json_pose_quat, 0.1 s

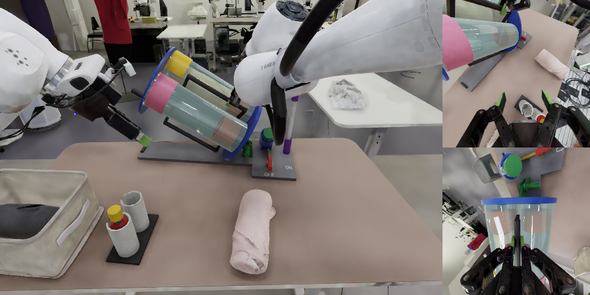R 617 -67 251, 55 30 -78, -82 37 -43, 15. L 415 155 251, 22 -58 -79, -83 -54 16, 86. Camera -94 -39 568, 82 1 -57, 0 -100 -2
{"right": {"position": [0.617, -0.067, 0.251], "rotation": [0.328, -0.562, 0.758, -0.042], "gripper": 0.015}, "left": {"position": [0.415, 0.155, 0.251], "rotation": [0.218, 0.843, -0.428, 0.243], "gripper": 0.086}}

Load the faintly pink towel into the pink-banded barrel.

{"right": {"gripper": 0.000}, "left": {"position": [0.388, 0.147, 0.242], "rotation": [0.199, 0.861, -0.402, 0.238], "gripper": 0.087}}
